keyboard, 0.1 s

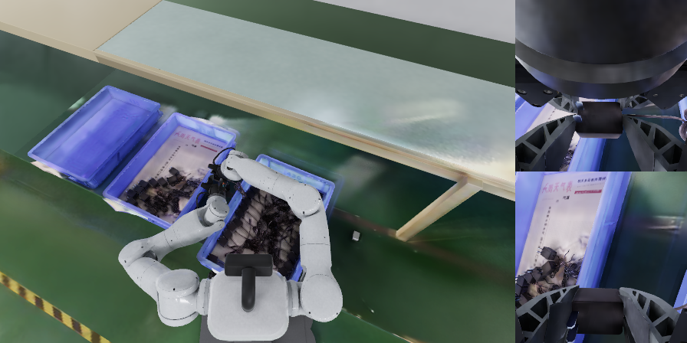R -175 1068 677, -38 85 38, 88 45 -13, 45. L -177 1065 657, -8 40 91, 88 45 -12, 45. Camera 1251, 1 84 55, 100 -1 0

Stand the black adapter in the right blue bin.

R> x13 L> x10
